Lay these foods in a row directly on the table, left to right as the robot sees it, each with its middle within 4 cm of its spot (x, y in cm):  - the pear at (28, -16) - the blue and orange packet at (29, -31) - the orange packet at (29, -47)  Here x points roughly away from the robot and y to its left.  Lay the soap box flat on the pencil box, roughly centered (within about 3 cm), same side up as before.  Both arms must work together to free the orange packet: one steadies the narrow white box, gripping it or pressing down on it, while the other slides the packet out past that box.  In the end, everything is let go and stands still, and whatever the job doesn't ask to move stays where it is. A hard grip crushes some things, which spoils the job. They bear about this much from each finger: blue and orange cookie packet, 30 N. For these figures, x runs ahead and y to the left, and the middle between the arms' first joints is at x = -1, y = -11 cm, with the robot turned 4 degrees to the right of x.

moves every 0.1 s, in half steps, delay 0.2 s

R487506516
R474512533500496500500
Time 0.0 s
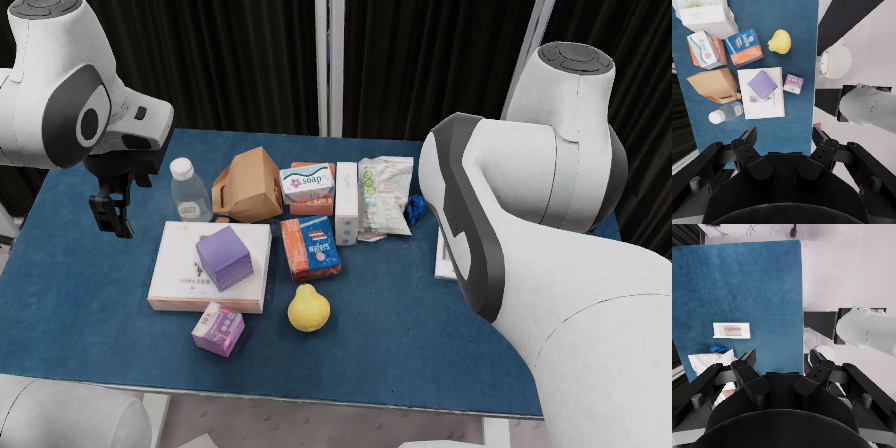C554 R554678363498600497485496401085e536590251 L429676385500600499488499401085e413591268

R461518549
R461518552500496500500
R461516552500494500500
R459516550500496500500
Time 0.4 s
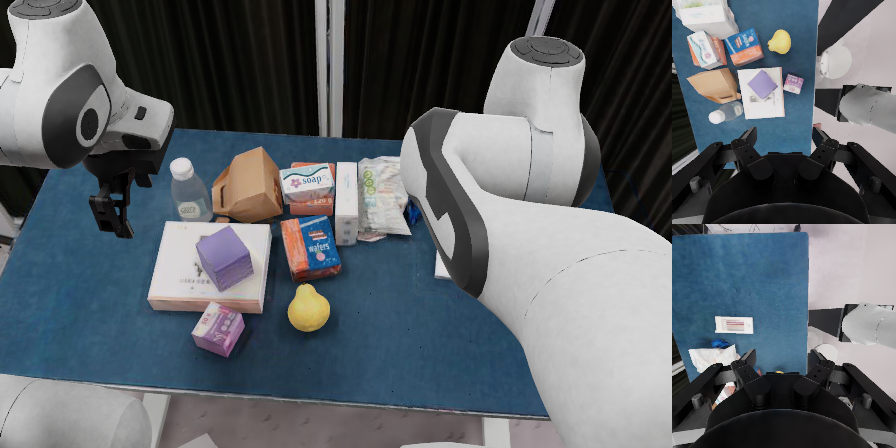C554 R548681372499600497488497401085e538587258 L429676385500600499488499401085e413591268

R458518551501496502500
R458518551501496502500
R459518550500496500500
R461518552502496499500
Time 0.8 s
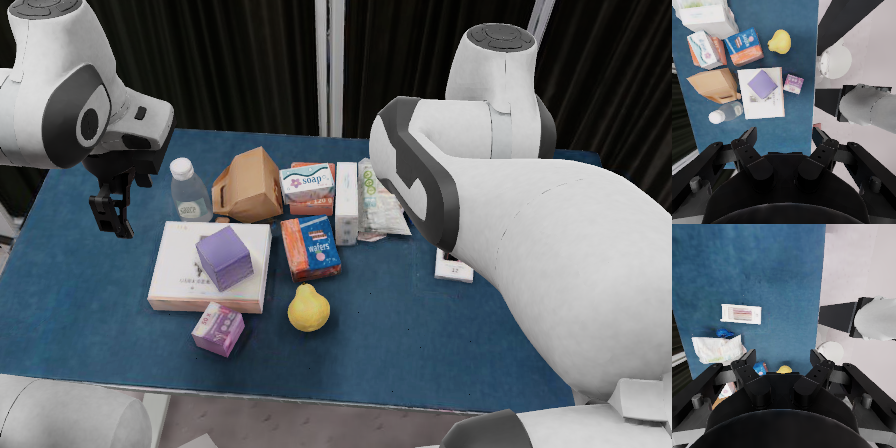C554 R539685382498600497492497400085e538584270 L429676385500600499488499401085e413591268

R459518553502496499500
R459518550500496500500
R461518552500494500500
R462518554
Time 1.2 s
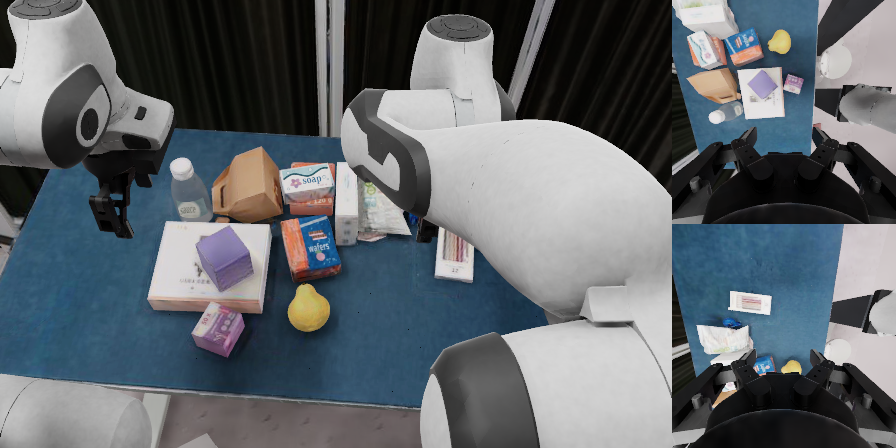C554 R530689392499600498496498400085e538583282 L429676385500600499488499401085e413591268

R462518551500496500500
R461518552500494500500
R462518554
R461520552500496497500
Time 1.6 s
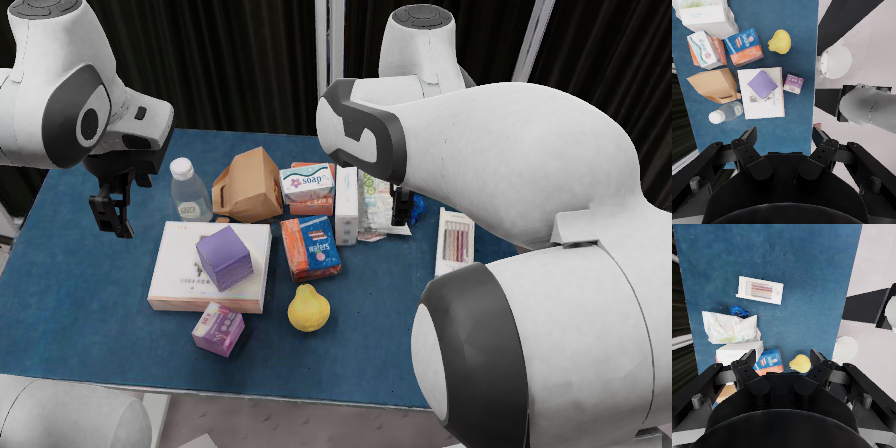C554 R522692403498600498500498400085e538584294 L429676385500600499488499401085e413591268

R461518552500494497500
R461518552
R463518552500496500500
R462518554500494500500
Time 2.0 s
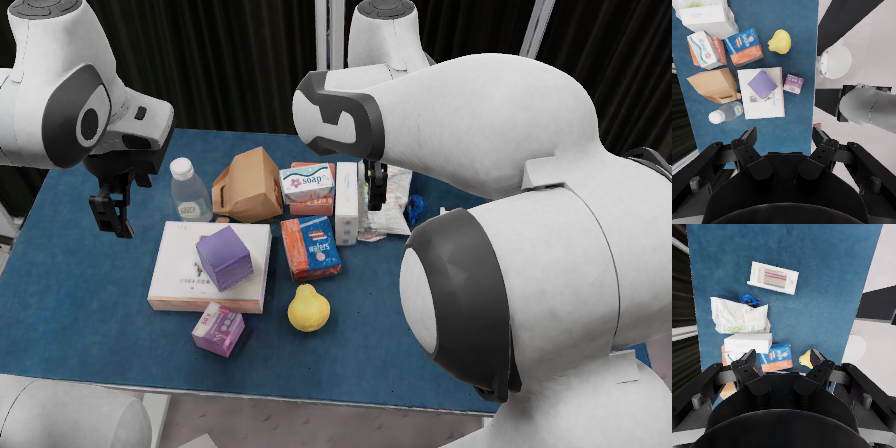C554 R513696413499600499503499400085e537587307 L429676385500600499488499401085e413591268

R459518553502494499500
R461518552
R461518552500496500500
R461518552500494500500
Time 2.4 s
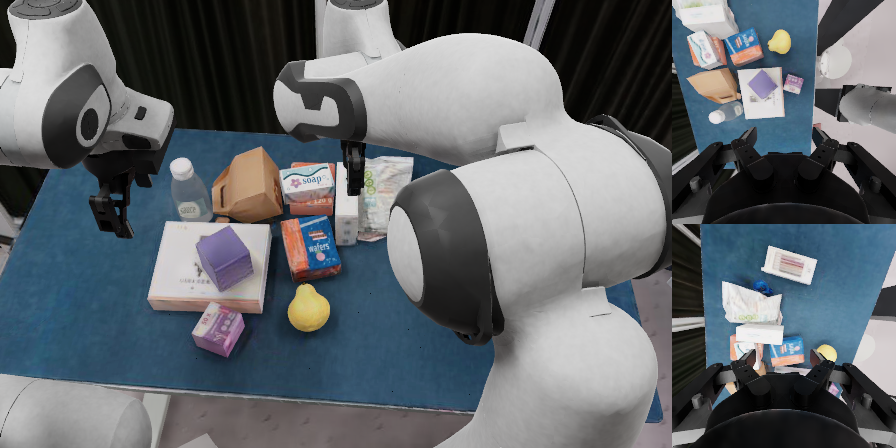C554 R504700424499600499507499400085e536591318 L429676385500600499488499401085e413591268

R463518552
R462518551500496497500
R461522549499494498500
R461528549
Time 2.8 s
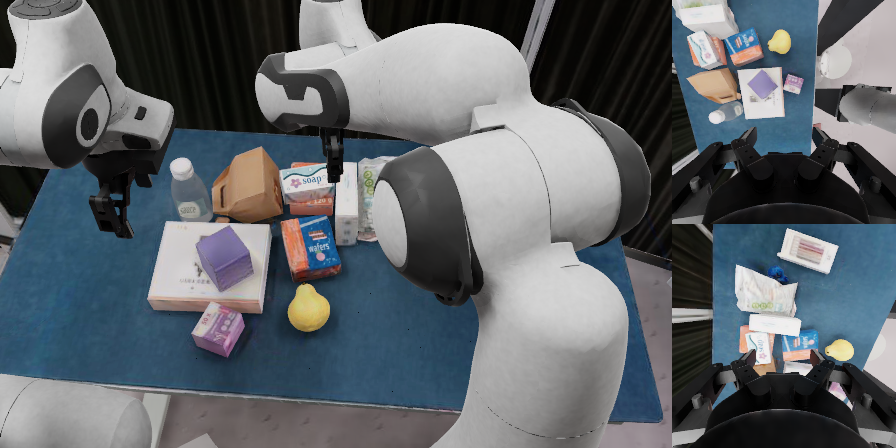C554 R496704434499600500512500401085e533598329 L429676385500600499488499401085e413591268

R468538545500496500500
R473542541
R484526523
R491526519500500497500
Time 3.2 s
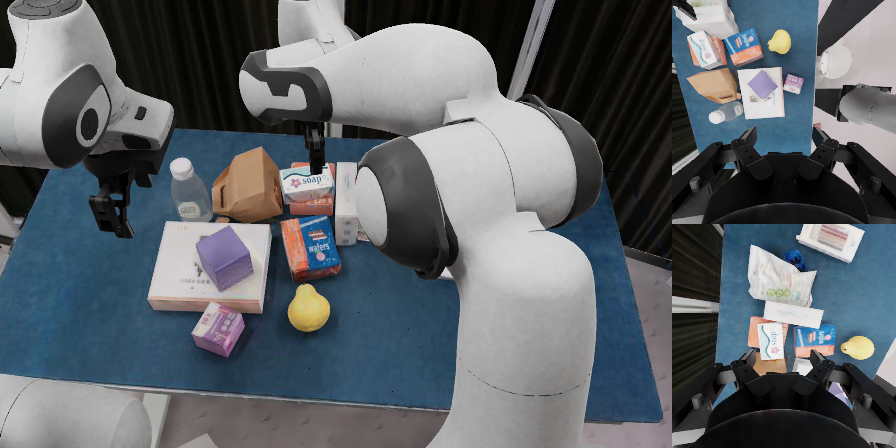C554 R488711443499600500515500401085e530605338 L429676385500600499488499401085e413591268

R495530513
R490540514500498500500
R494528512
R500516507
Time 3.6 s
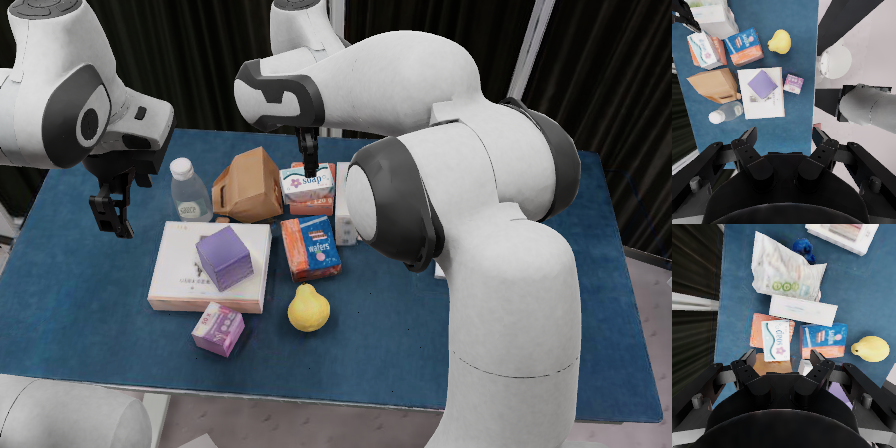C554 R486718446500600500516500401085e529610342 L429676385500600499488499401085e413591268

R500514503
R500520503
R501520504
R502514503
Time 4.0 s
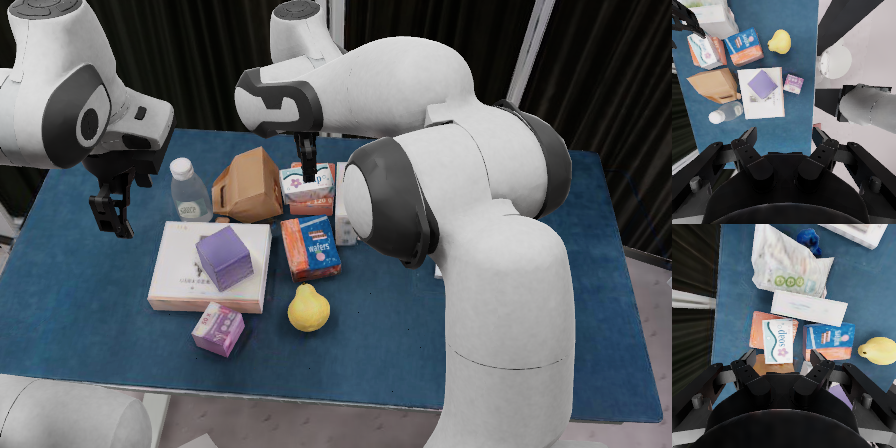C554 R486721446499600500516500401085e528612344 L429676385500600499488499401085e413591268

R500514503
R500516503
R500514503
R502506503
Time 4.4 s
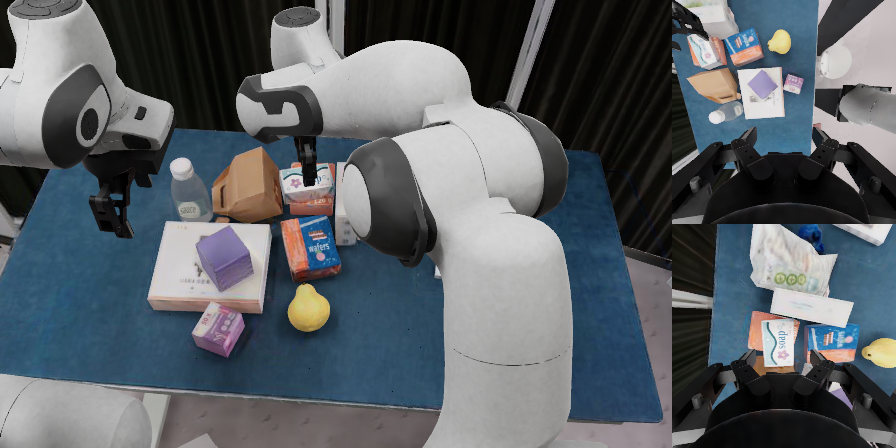C554 R486724446499600500516500401085e528613345 L429676385500600499488499401085e413591268

hold
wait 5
R500512510
R498524518500502497500
R499536516
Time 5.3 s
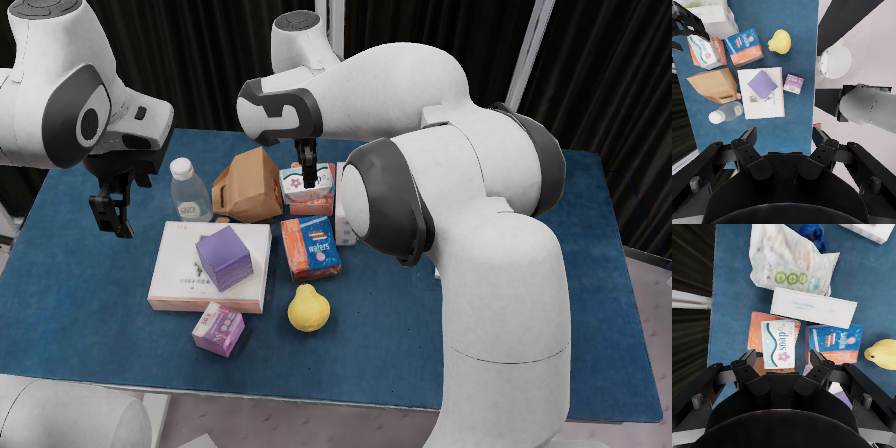C554 R486725447500600500516500401085e528615347 L429676385500600499488499401085e413591268

R498540504
R500538500
R503538500
R501538502
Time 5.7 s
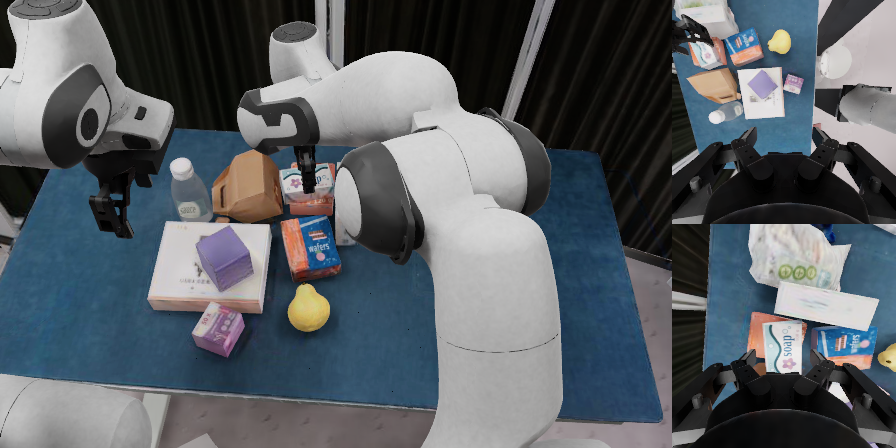C554 R486734449501600500515500401085e526619350 L429676385500600499488499401085e413591268

R498534501
R498518501
hold
R501496502500500500460
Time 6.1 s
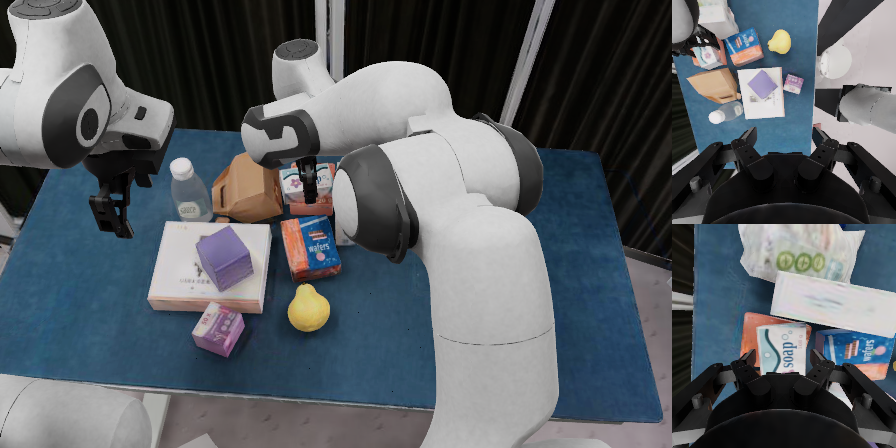C554 R486741449501600500515500401085e526622351 L429676385500600499488499401085e413591268

R500498500500500500460
R500500497500500500460
R502500499500500500469
R502498499500500500478
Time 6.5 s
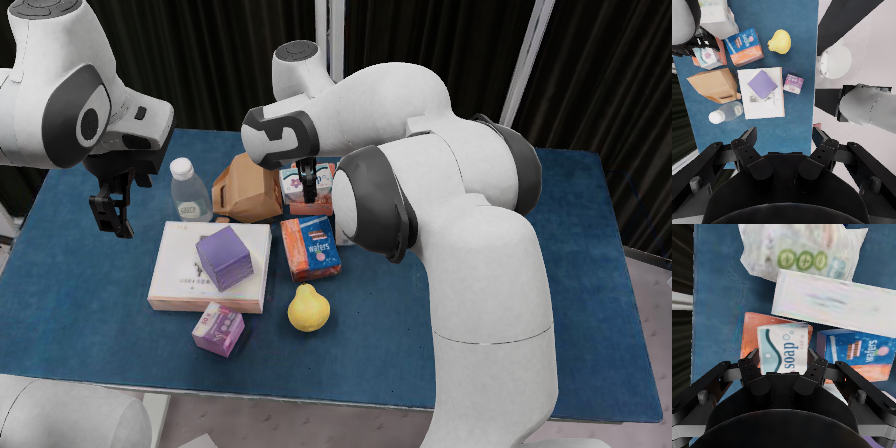C554 R486740449501600500515500401063e526623352 L429676385500600499488499401085e413591268

R502498499500500500479
R502478499500500500479
R502458499500500500479
R500438497
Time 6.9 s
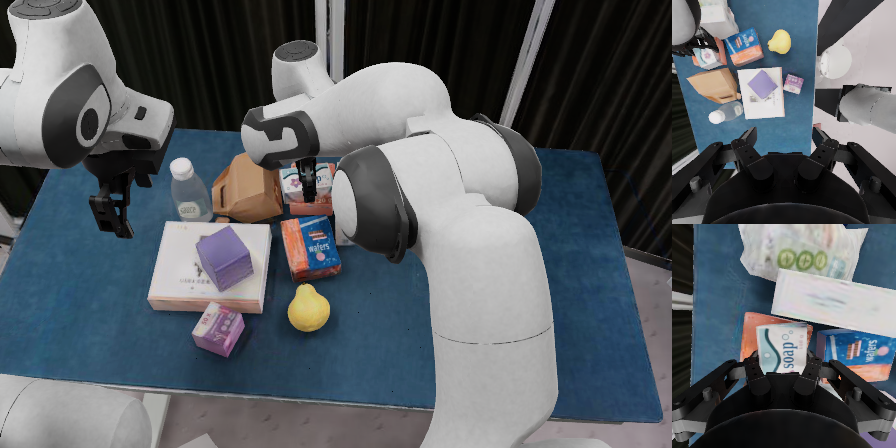C554 R486740449501600500515500401061e526621351 L429676385500600499488499401085e413591268

R498434494
R499436496
R500436497
R500462497
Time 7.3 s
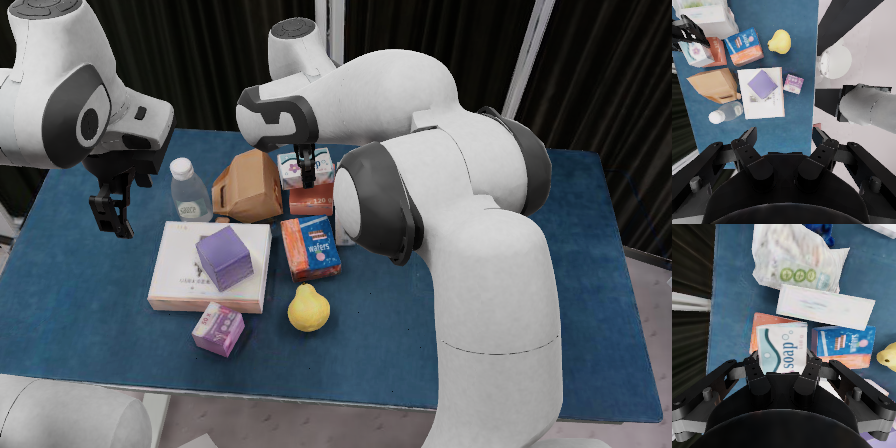C554 R486727449501600501515500401061e526617348 L429676385500600499488499401085e413591268

R499488496
R499506496
hold
R500496500
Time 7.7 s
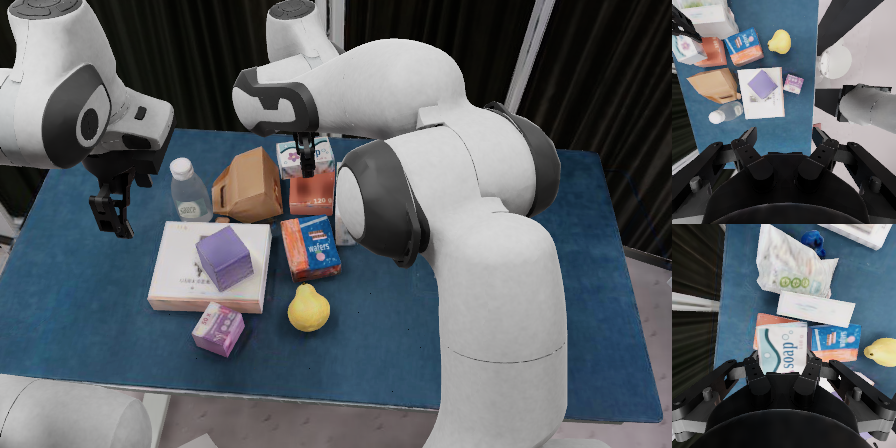C554 R486722449501600500515500401061e527614346 L429676385500600499488499401085e413591268

hold
hold
hold
hold
hold
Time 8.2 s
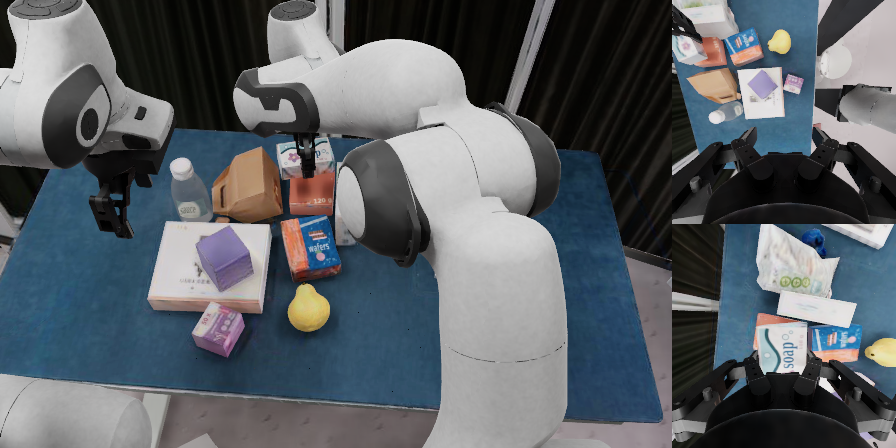C554 R486722449501600500515500401061e528614346 L429676385500600499488499401085e413591268

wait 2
R519498492500490500490 L514510500500488500500
R537498484500480500490 L528520498500476500500
R557498477501476502490 L542532497500470500500
R562500476501472502490 L543536499500466500500
R560500475500472500490 L544536501501466502500
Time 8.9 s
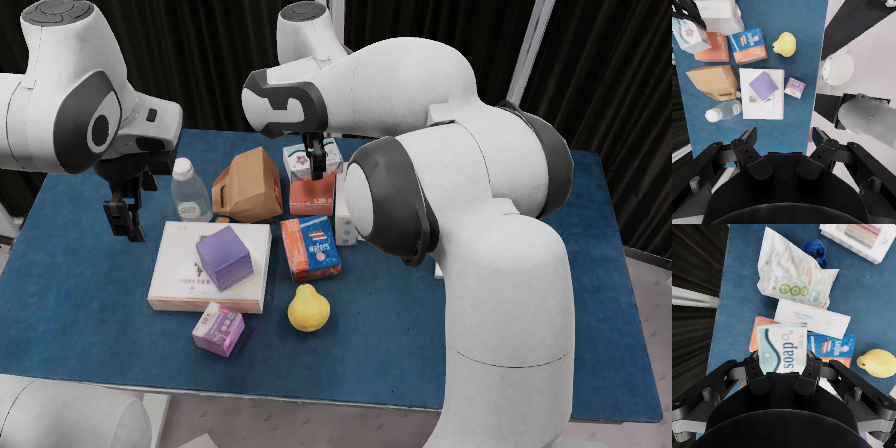C554 R493721446500600500527500404061e531611344 L434679384500600499503499400085e414591269

R559498476500472500490 L544534501501464502500
R559498476500472500490 L545534498500464500500
R560498475500472500490 L543534499500466500500
R560500475500472500490 L543534499500466500500
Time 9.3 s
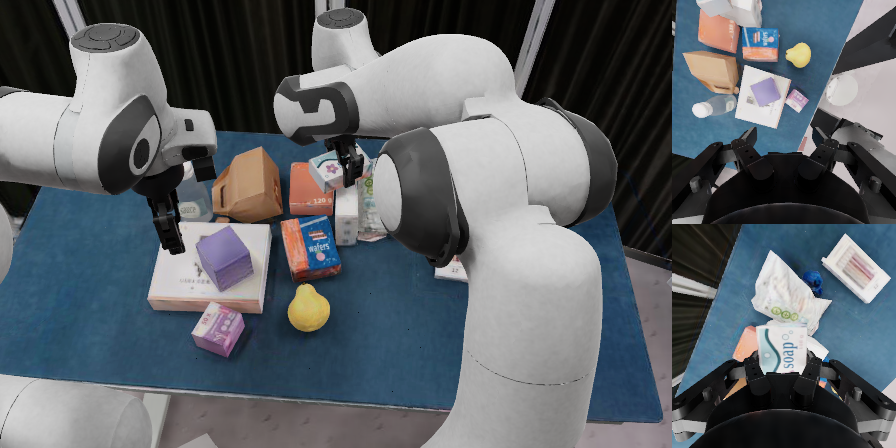C554 R506721441500600499548499412061e537605339 L443687383500600499530499405085e418589272

R559498476503472500490 L546534500500464500500
R559498476503472500490 L543534499500464500500
R559498473500472500490 L543534499501466502500
R558498474500472500490 L545534498503466500500
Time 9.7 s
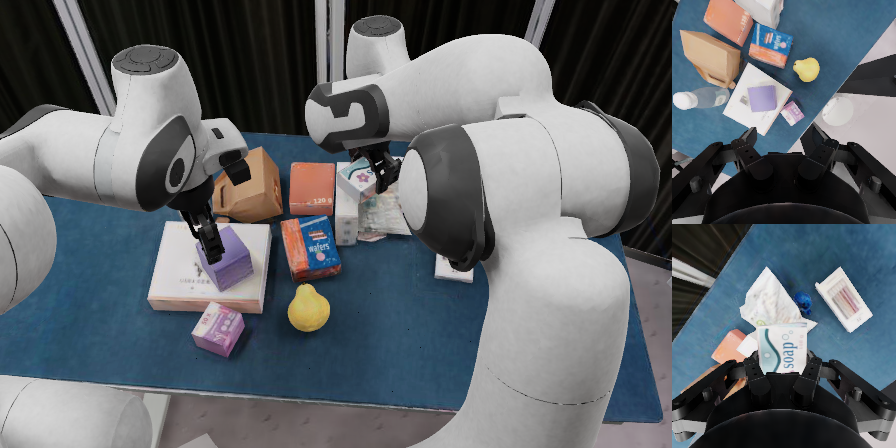C554 R519721436500600500566500424061e542601334 L453694383500600499555499416085e421588276

R557498477501472502490 L546534500502464499500
R559498476501472502490 L543536499500464500500
R560498475500472500490 L544534501500466500500
R557500477500472500490 L547532501500466500500
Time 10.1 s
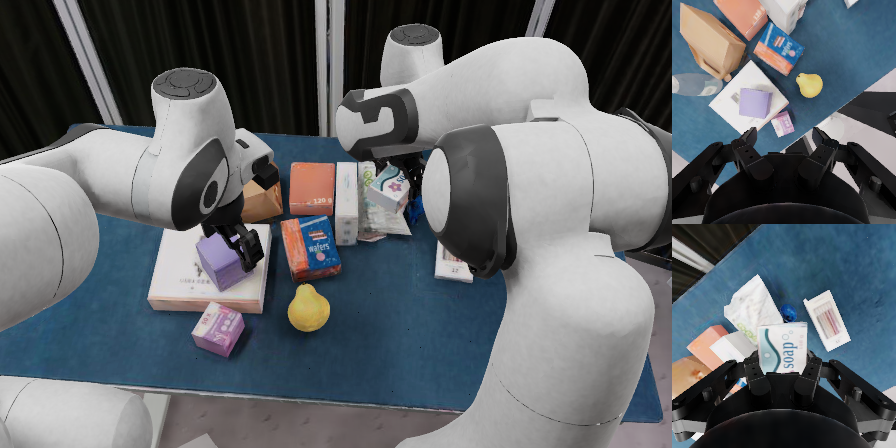C554 R532720430500600500580500441061e546597329 L461701382500600499575500434085e425587281

R556504475501472502490 L546532500500464500500
R556514478501474502490 L545534498500464500500
R557520477500474500490 L546534500500466500500
R549530480500476500490 L546536500500466500500
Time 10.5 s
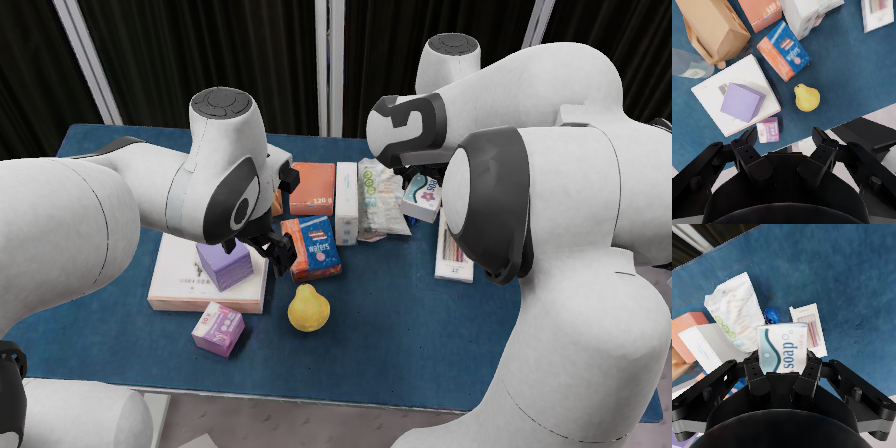C554 R545721425500600500591500459061e549595326 L471708381500600499590500457085e428585288

R546538482500478500490 L544540501500464500500
R541550486500480500490 L542548500500464500500
R535556490502482499490 L539550500501466502500
R519534499503490500490 L524530503501482502500
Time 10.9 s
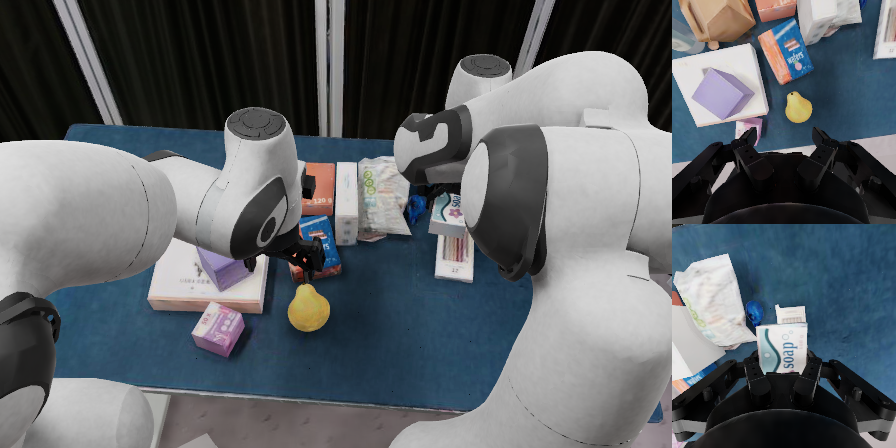C554 R555729420500600499597500475061e553596326 L480716380500600499599500483085e432584297

R512526499500496500490 L519528503500486500500
R512524499500494500490 L517528503502482499500
R513532498500494500490 L520538498500484500500
R511526502 L514524500500488500500
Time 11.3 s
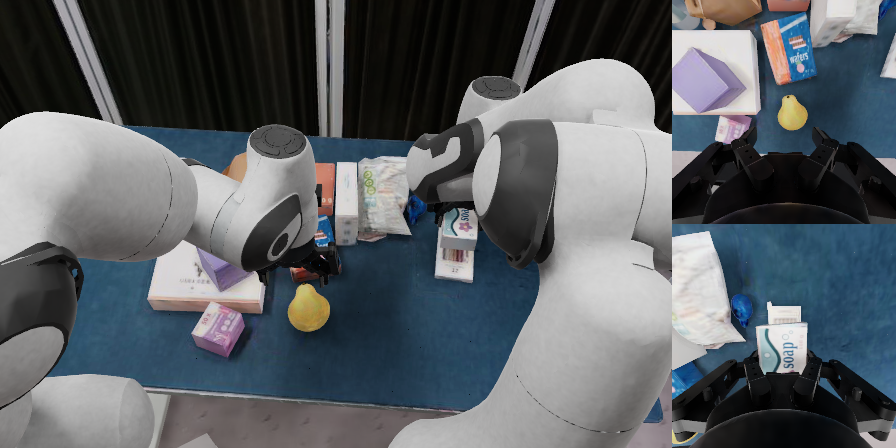C554 R558736419500600499598500481061e556599329 L484723380500600500600500498085e433584307

R504508502 L508516504500492500500
R498498504 L510516503502492499500
L509520499500494500500
L507516500500494500500
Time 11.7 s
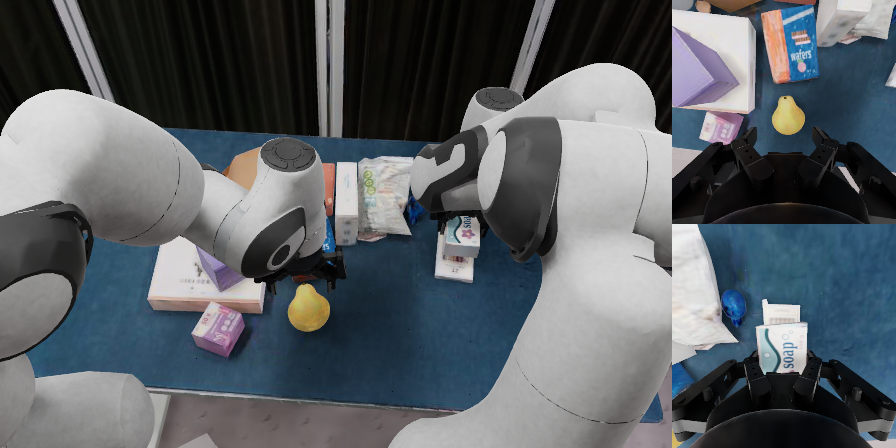C554 R559739419499600500598501483061e557600331 L486727380500600500600500506085e432585315

L507512503500494500500
L508514501502494499500
L508516501
L506510501500498500500
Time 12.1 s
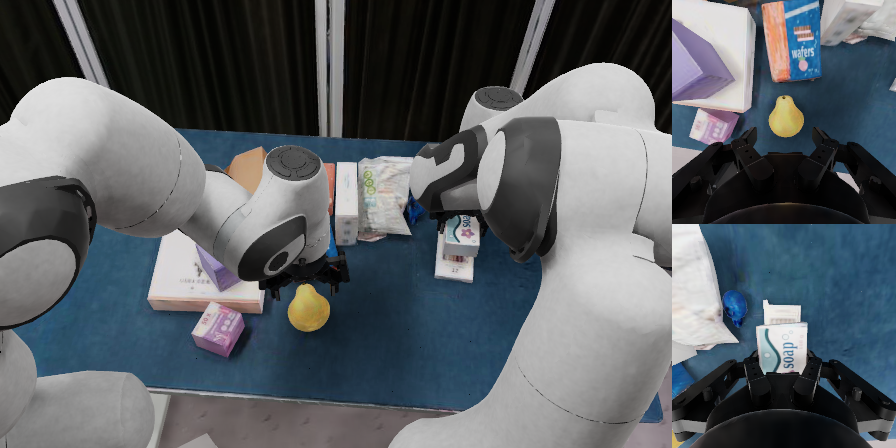C554 R559739419499600500598501483061e557600331 L487730380500600500599500510085e432586320

L503504500
hold
hold
hold
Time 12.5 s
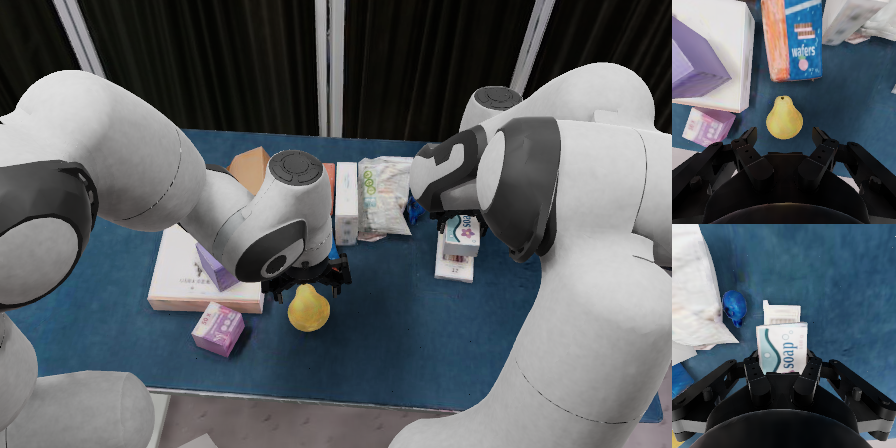C554 R559739419500600500598500482061e557601332 L488732380500600500599500511085e431587325

R503518500 L500516503
R503536500 L500530503
R501544502 L502542503
R500534503 L502540503
R500512503 L502534503
R500502503 L504532502
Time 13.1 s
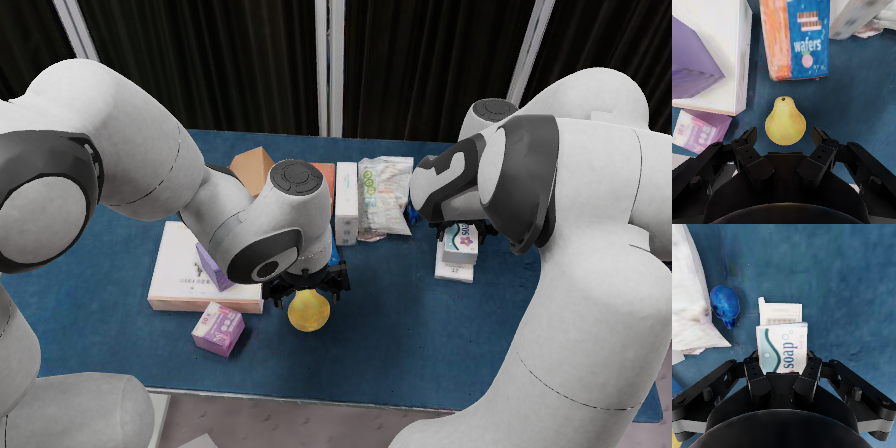C554 R559746419499600499598500482061e558603335 L488739380500600500599500511085e430589333

R498500501502498499524 L502532503
R500500500502498499524 L502530503
R500500500500500500524 L502516503
R500500497500500500515 L503504500
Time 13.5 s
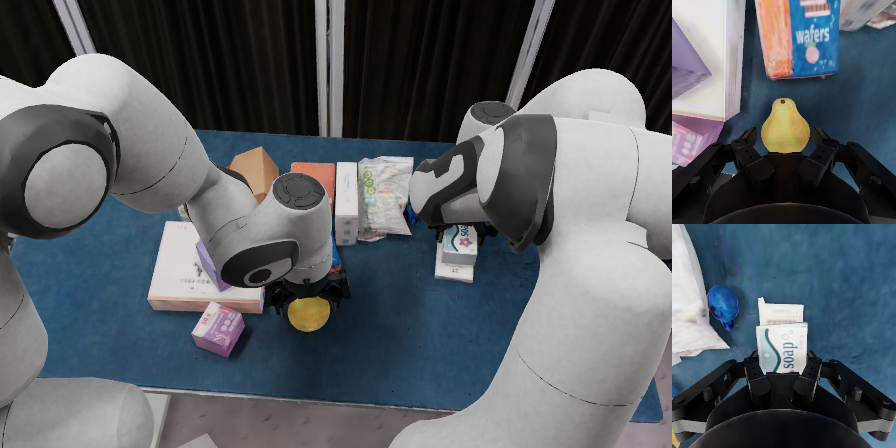C554 R559747419500600500599500483070e558604335 L488745380500600500599501511085e430593340

R499490498500500500507 L501498502500498500460
R499480498 L500500500500498500460
R499466498 L500500500500500500464
R498462497 L501500502500500500473
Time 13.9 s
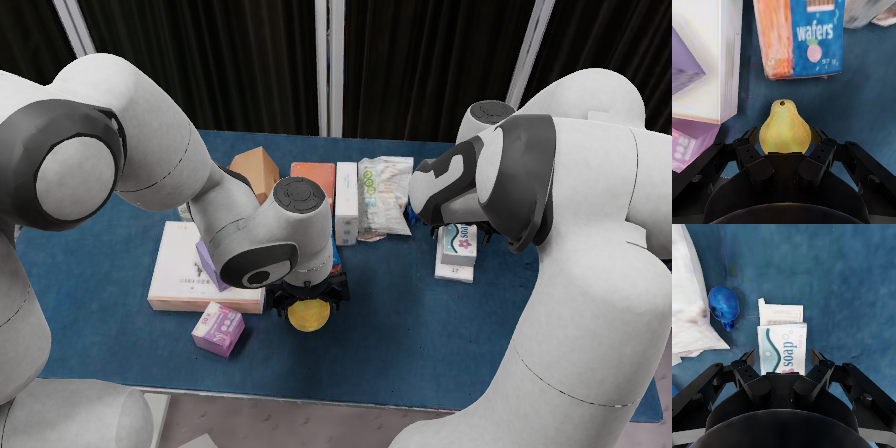C554 R560745420501600500599499483085e558603334 L488746380500600500599500512071e431594341

R499460496 L500500500500500500478
R498462494 L500500500500500500478
R497462495 L500480500500500500478
R498462497 L500458500
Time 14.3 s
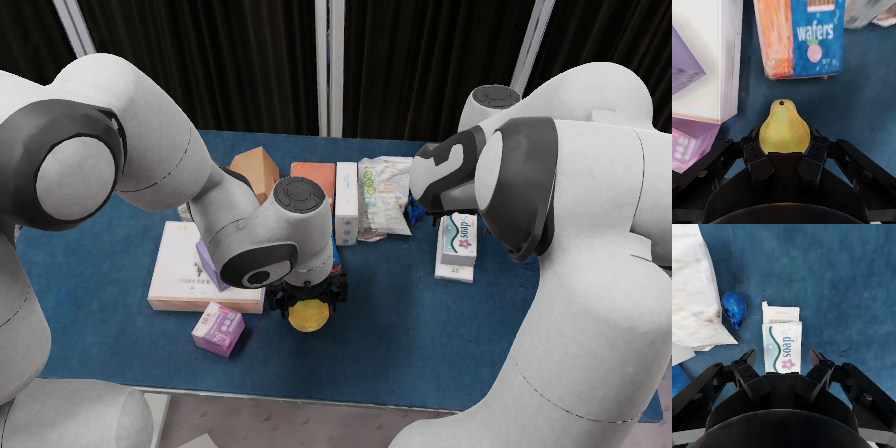C554 R560737419501600500599499483085e556599330 L488746380500600500599500512067e431593339

R498462497 L498436501
R499462496 L498432497
R498462497 L499434496
R498462497 L498436497
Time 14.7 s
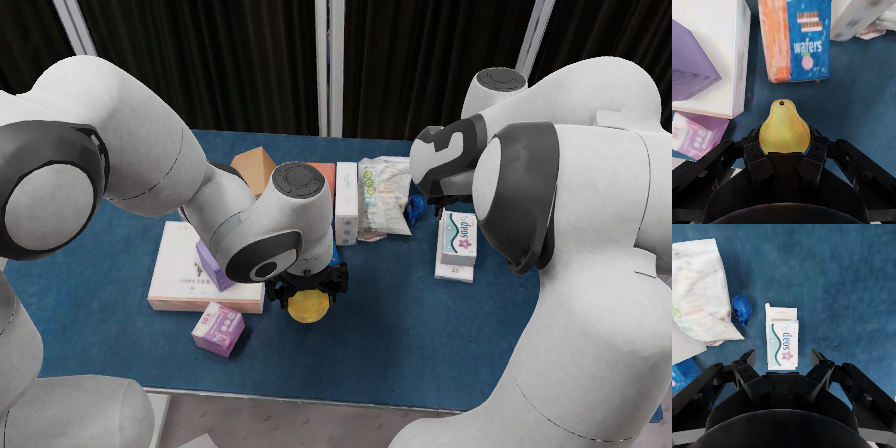C554 R560728420501600500599499483085e554596325 L488735381500600500599500512067e431589329

R499478496 L499462498
R499494498 L499490498
R499504498 L500508497
L498504501
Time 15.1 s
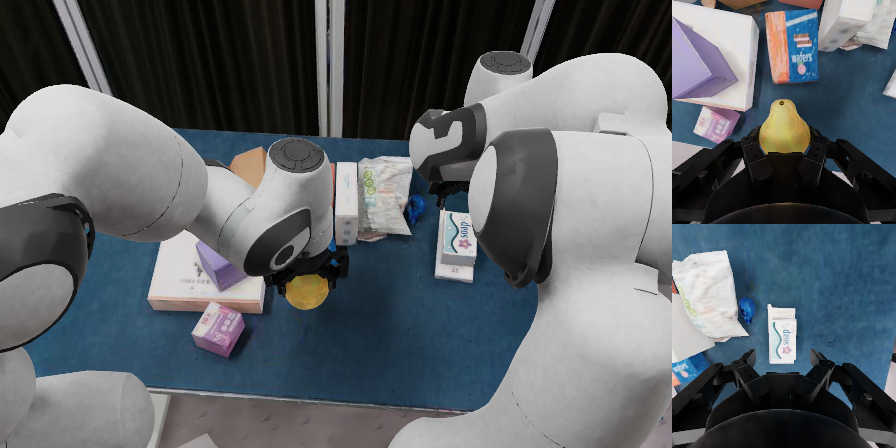C554 R560723419501600500599499483085e553594322 L488727380499600500599501511067e433585315

hold
hold
hold
L481490497
L462480490502498499490
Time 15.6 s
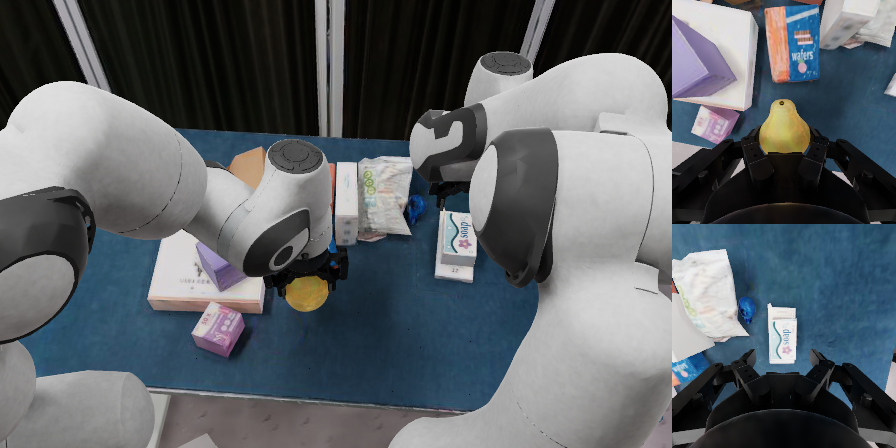C554 R559723419501600500599499483085e553594322 L488727380500600500599500512067e433585314

L443472484500496500490
L443470481500496500490
L441474485499494498490
L438476487
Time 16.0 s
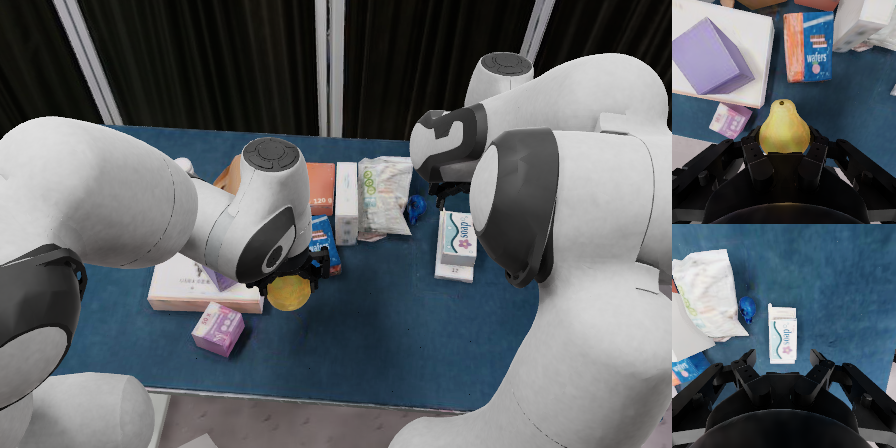C554 R559723419500600500599500483085e553594322 L478722378499600500599501514067e433585301

L436480489499496498490
L438480492500494500490
R478500500500510500496 L435486494
R456498499500522500500 L433490495500496500490
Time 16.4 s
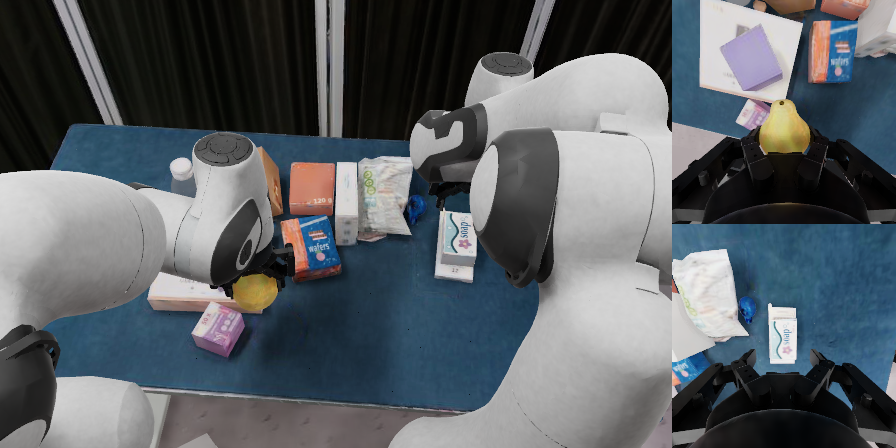C554 R559723419500600500599500483085e553594322 L464718376500600500598500518067e431586288

R434498500500528500491 L433492498
R431496499500530500494 L433494503499496498490
R437496500500532500490 L433496505
R437496500499532498493 L431500506500496500490
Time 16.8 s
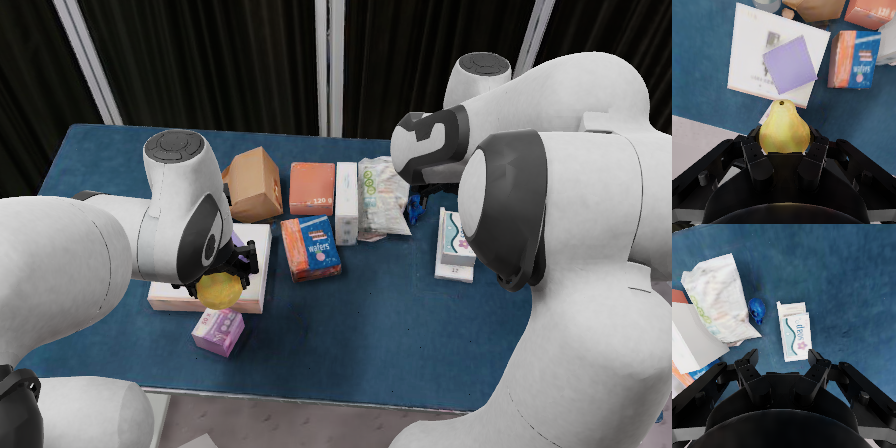C554 R547723419499600500593501464075e550593322 L450716376500600500598500522067e430587281

R434496500499530498490 L431502506
R431496499499530498494 L431502506500496500490
R434496500500532497490 L432504511500494500490
R437496500500532497494 L431506514
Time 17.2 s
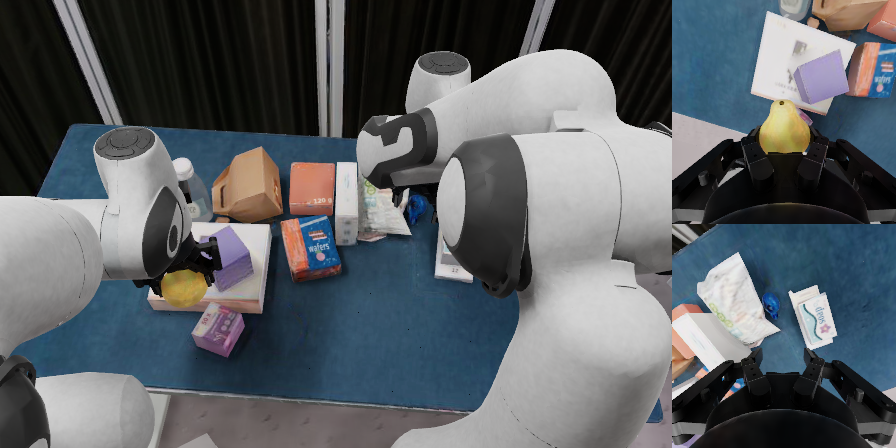C554 R533723419499600500582501443062e546593323 L436716377501600500597499525067e430587280

R435496501499532498490 L433512515500498500490
R436496503500532500494 L434516517498496501490e508490546
R436498503500530500488 L436518520498496501490e505488555
R435498501499530498493 L438518524500496500490
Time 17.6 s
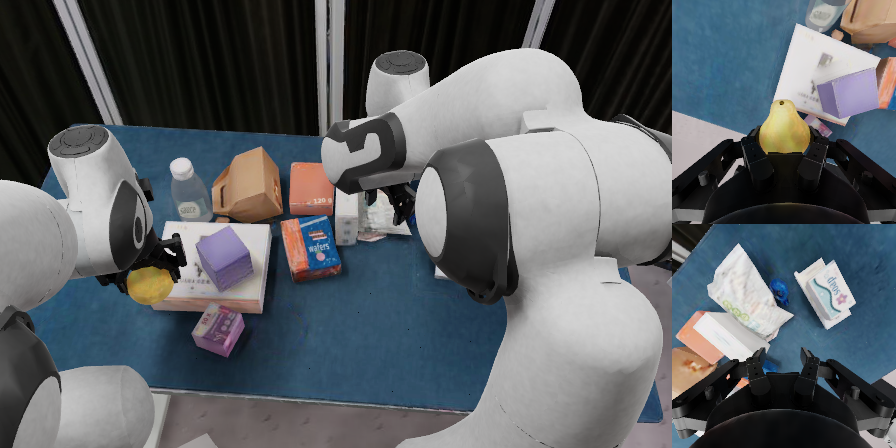C554 R519722419499600500566501425050e541594324 L421718380500600500596500528067e431586286

R433498503499532498488 L438522524
R435498504499532498494 L438526524500496500490
R436498503500532497490 L444530525
R436500503500530497494 L444534525500498500490
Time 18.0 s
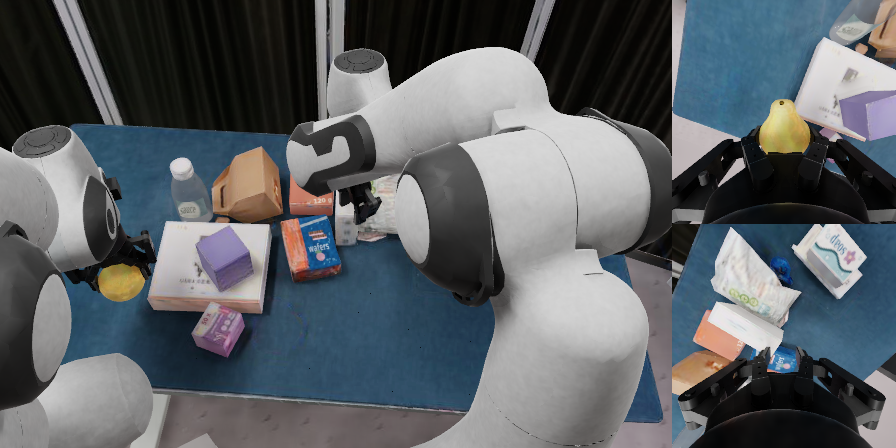C554 R504721419499600500546501411037e537595325 L408723384500600500595499531067e428584298

R438510502499528498489 L448542519
R443524503499528498495 L451548517500498500490
R465548505499520498494 L464556515
R477560506502510499500 L468562513
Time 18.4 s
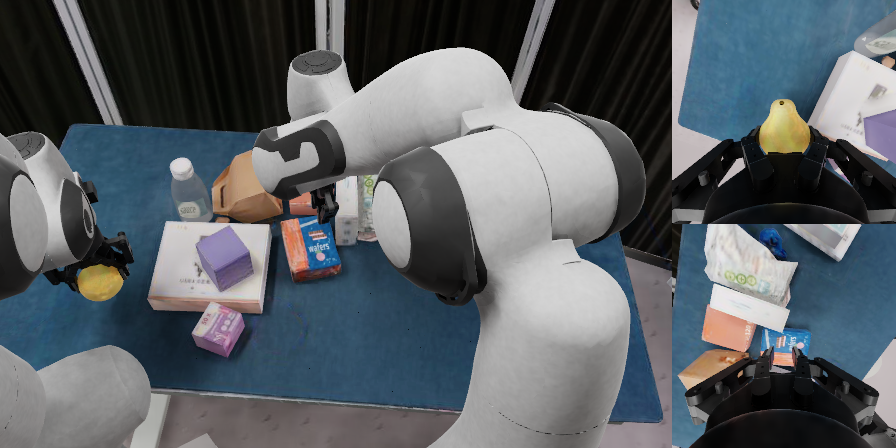C554 R491723419499600499525500403026e533597329 L398731388501600500595499533067e420584313

R493566505 L479554508
R501560504 L486544505
R501532502 L495530503
R501508504 L500528503
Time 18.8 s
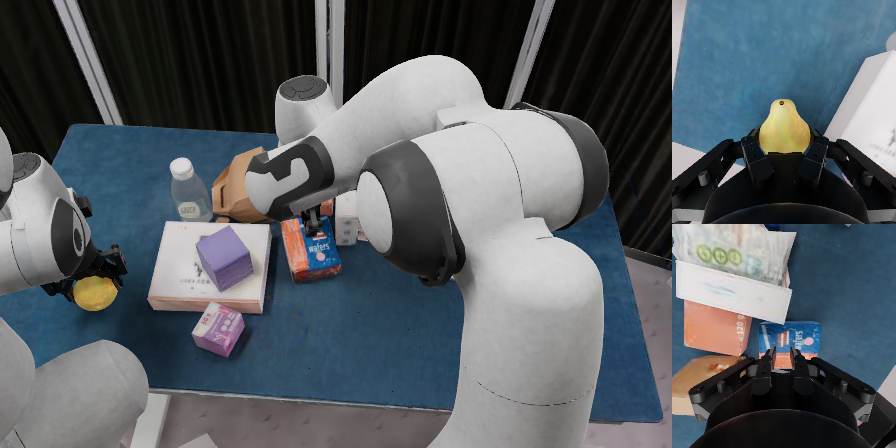C554 R488736419499600500521500402024e531602335 L393742389501600500594499533067e410587326

R500492503 L500518503
L500508503
L500500503500498500518
L498500501498498501518
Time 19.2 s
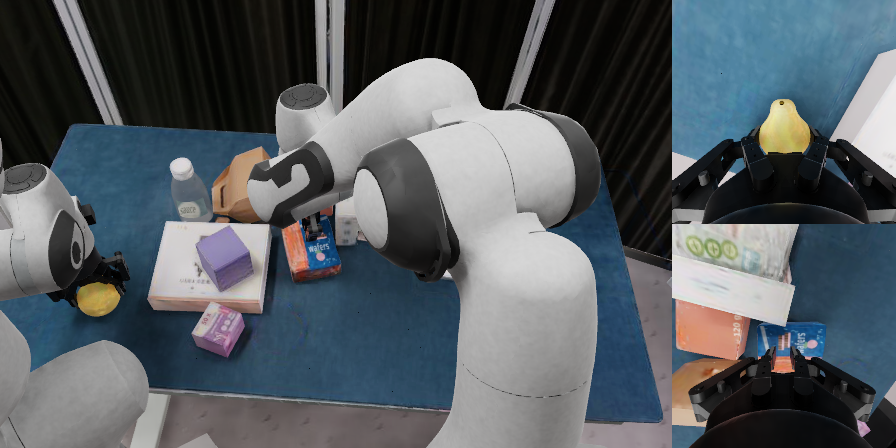C554 R487737420499600500521500402024e530604336 L393745389501600500594499533067e406589330

L500500500498500501518
L500500500500500500510
L500482500
L500464500
